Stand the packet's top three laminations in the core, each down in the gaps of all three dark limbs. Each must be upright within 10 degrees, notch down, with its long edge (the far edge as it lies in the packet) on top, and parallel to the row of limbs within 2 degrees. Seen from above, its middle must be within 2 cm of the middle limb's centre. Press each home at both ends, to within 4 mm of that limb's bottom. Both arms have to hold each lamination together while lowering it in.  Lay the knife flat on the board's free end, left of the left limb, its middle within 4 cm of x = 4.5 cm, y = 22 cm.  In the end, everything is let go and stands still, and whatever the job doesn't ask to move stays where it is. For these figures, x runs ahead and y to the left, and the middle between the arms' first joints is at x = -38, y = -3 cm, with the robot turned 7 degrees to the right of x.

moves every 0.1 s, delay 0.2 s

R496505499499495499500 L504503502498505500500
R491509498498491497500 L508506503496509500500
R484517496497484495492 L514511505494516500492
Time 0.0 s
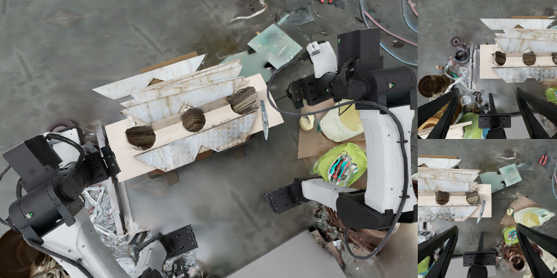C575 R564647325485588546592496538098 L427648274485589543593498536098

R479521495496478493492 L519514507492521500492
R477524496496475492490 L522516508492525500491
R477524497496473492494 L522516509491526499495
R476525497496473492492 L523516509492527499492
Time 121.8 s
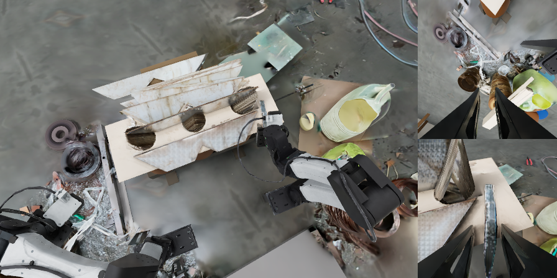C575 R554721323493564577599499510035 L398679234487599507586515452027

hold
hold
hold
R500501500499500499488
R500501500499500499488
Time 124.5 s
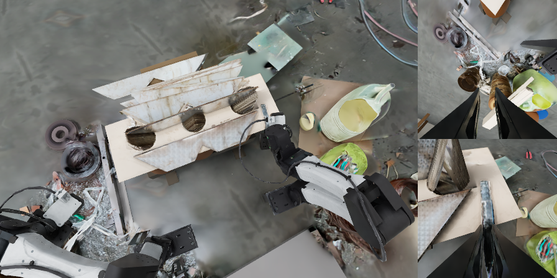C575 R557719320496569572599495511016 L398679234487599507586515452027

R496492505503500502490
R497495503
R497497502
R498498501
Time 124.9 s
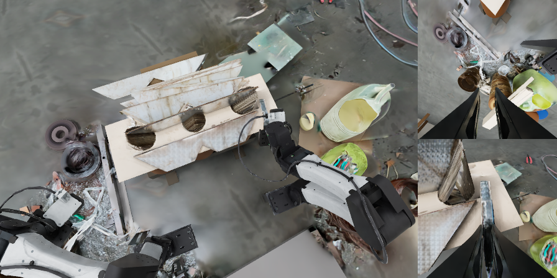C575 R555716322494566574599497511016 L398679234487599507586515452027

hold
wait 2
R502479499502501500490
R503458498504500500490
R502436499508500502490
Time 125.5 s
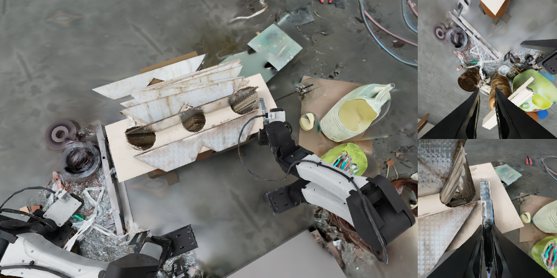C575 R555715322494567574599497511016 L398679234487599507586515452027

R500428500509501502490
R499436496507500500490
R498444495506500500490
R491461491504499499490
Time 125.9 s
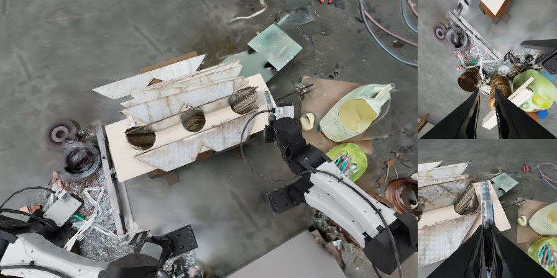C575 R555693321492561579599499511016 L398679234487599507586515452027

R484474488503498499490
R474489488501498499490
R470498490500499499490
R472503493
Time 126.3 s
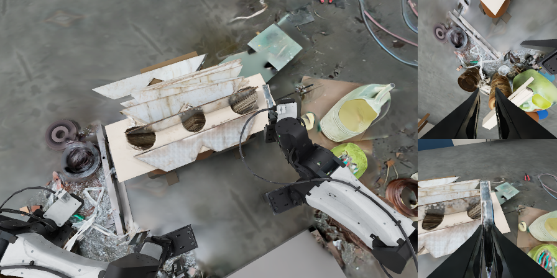C575 R548680317485557581598499519016 L398679234487599507586515452027

R472504493499502499490
R470502493500501499490
R467501492501500500490
R479502495
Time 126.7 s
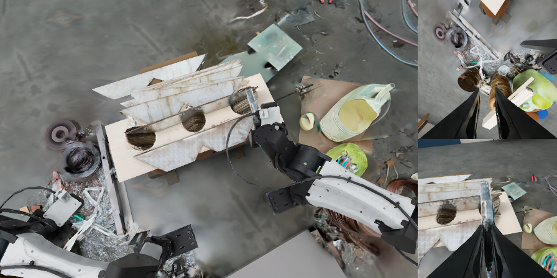C575 R535681314482559579597498524016 L398679234487599507586515452027

R477500495502502500490
R471498495502501500490
R463500493501499500490
R476501496
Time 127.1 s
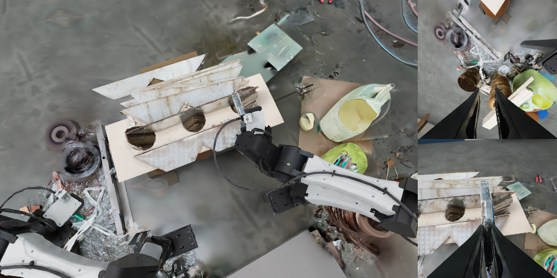C575 R525682311480560578596497528016 L398679234487599507586515452027

R475500495501500500490
R470500494502499500490
R462501492501498500490
R475503495
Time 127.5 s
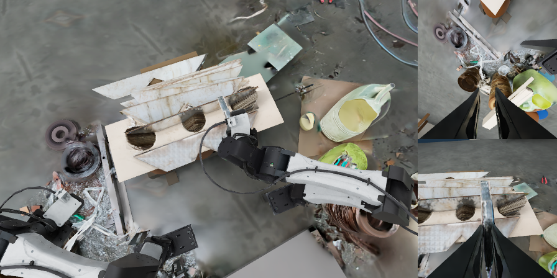C575 R514682308476560576595497532016 L398679234487599507586515452027

R475502495501499500490
R470501494502498500490
R461502491501497499490
R474504494
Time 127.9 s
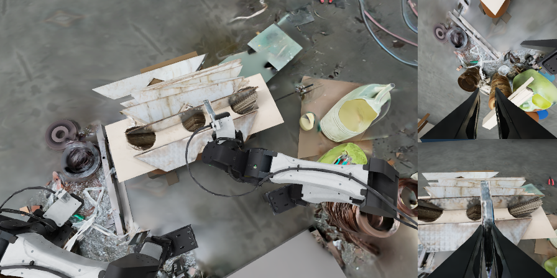C575 R503682306472560575593498536016 L398679234487599507586515452027

R474504494501499498490
R471504493501498498490
R462505490501497498490
R475507493501498498490
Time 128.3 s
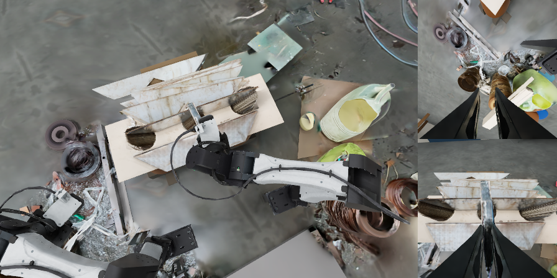C575 R492682303469560574592499540016 L398679234487599507586515452027

R474506493501498498490
R469505493501497498490
R460505490501496498490
R474508492501497497490
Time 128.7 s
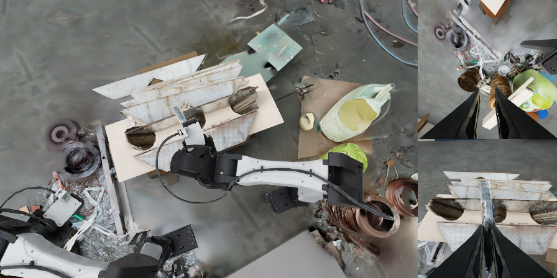C575 R481682301465560572590499544016 L398679234487599507586515452027

R474509492501497497490
R469509491501496497490
R460509488501495496490
R473511490500496495490
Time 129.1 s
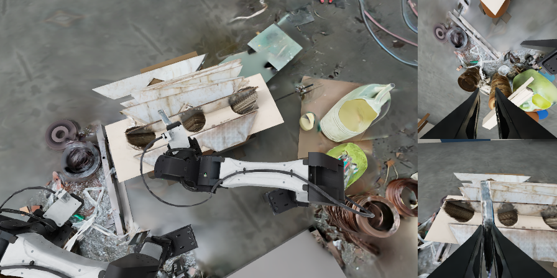C575 R469682299462559571588501547016 L398679234487599507586515452027

R474512490500495495490
R470512490500495495490
R461514487500493495490
R473517488500494494490
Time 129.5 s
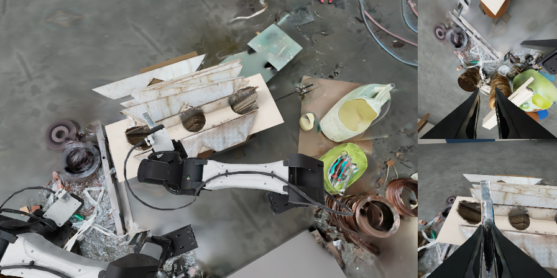C575 R458681297459559570587501550016 L398679234487599507586515452027

R473518489500494494490
R469516489500494494490
R461517487500493495490
R473519488500494494490
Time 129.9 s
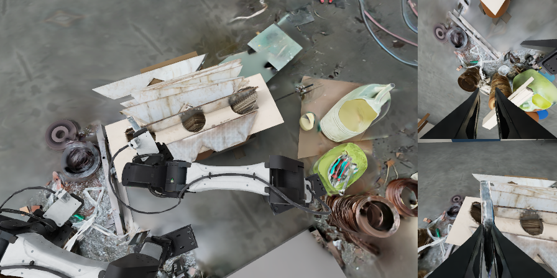C575 R447682294456559568584501554016 L398679234487599507586515452027

R474522488500494494490
R469522488500494494490
R462523487500493494490
R474524488500494494490
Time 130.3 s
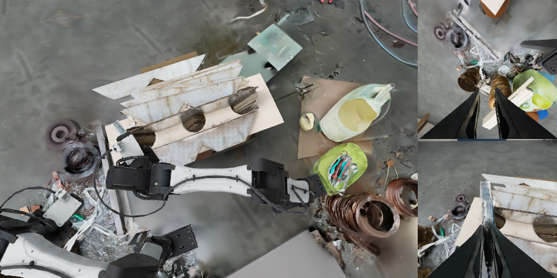C575 R436684292453559565582501558016 L398679234487599507586515452027

R476531489499495494490
R475535491499496494490
R470540491499496494490
R481552493499497492490
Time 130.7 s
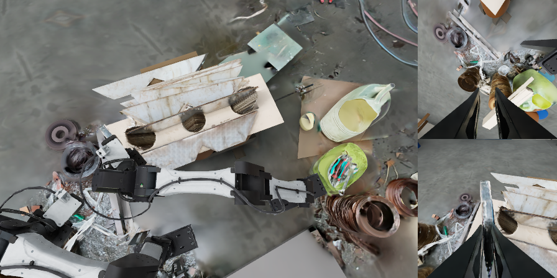C575 R425687289451560563579502561016 L398679234487599507586515452027

R491555495499498493490
R498550497499499493490
R500543498499499494490
R503544499499500493490
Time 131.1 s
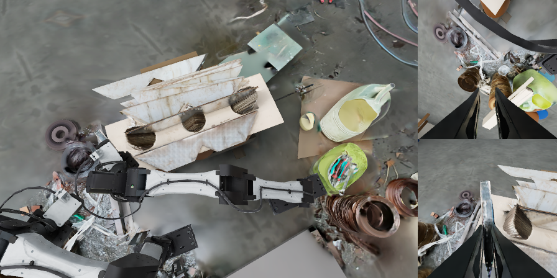C575 R420698289451562562579501562016 L398679234487599507586515452027

R504545500499500493490
R506544500499500493490
R507543501499500492490
R508542501499501492490
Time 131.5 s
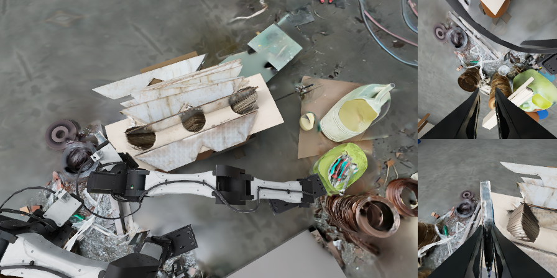C575 R418702289450561561578502562016 L398679234487599507586515452027

R507541501499501492490
R507540501499501493490
R507538502499501494490
R507532502499501494490
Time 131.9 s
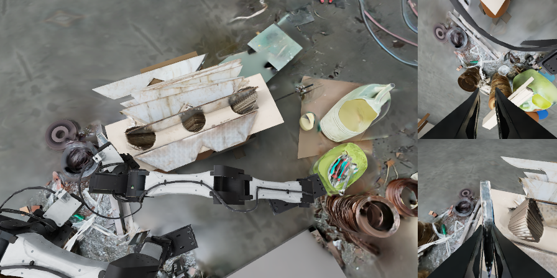C575 R418706289452563561578500562016 L398679234487599507586515452027

R508532501499501493490
R508531501499501493490
R508531500499501493490
R508528501499501494490
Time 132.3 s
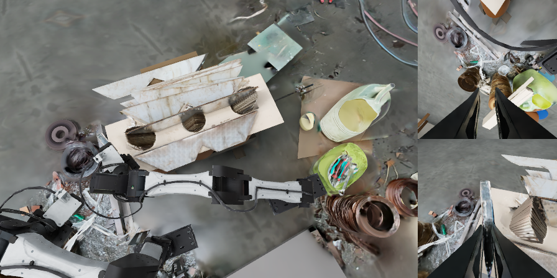C575 R418707289451562561578500562016 L398679234487599507586515452027

R508526501499501494490
R507523501499501495490
R506519500499500495490
R505512500499500497490
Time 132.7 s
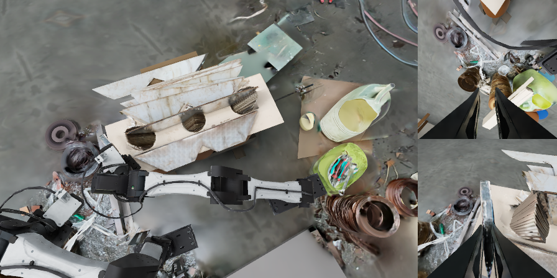C575 R419711289453564561579499562016 L398679234487599507586515452027

R502505500
R501500500
R499497500
R499497500
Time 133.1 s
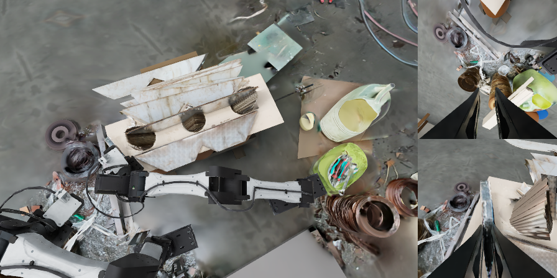C575 R420715288455566560579496562016 L398679234487599507586515452027

R499496501
R499496501
R499496500
R499496500
R499496501
R499497500
R499497500
R499503501
R499509502500501501490
R501514502500502499490
R502514503
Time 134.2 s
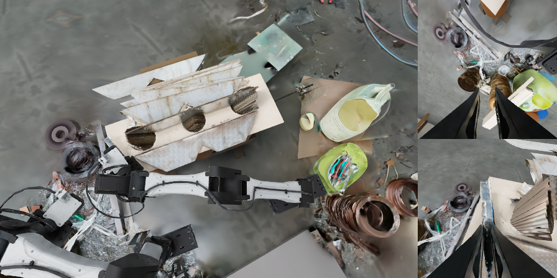C575 R420715288455566560579498562016 L398679234487599507586515452027

R502517503
R502517503
R502517503
R503519503
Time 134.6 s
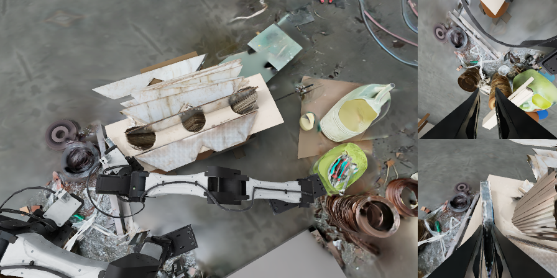C575 R420717288455566560579498561016 L398679234487599507586515452027

R504523503
R504521503
R504518503501501497490
R504516503
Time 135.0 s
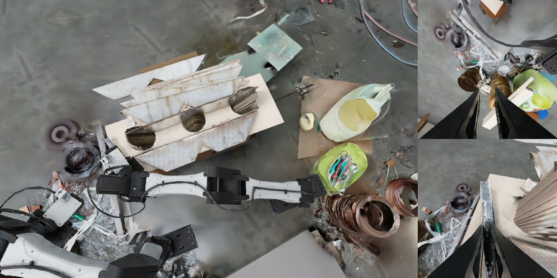C575 R419719288454565560579499561016 L398679234487599507586515452027

R504514503
R504514503
R504513503
R503511503
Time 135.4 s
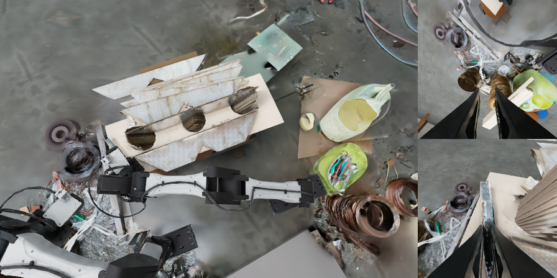C575 R419720288455566560579498561016 L398679234487599507586515452027

R503507503
R503507503
R503507503
R503507502
